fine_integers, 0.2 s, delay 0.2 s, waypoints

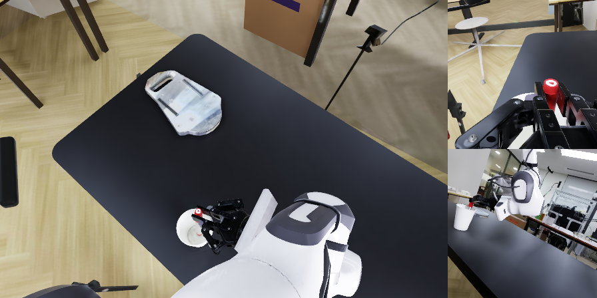R 471 113 147, -25 93 -28, 97 21 -15, 19. Camera 370 -47 838, 35 29 -89, 64 -77 0
47095,11310,14707,-12979,-14382,-7900,1913

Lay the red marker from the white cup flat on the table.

45343,11143,25589,-12836,-15166,-9167,0
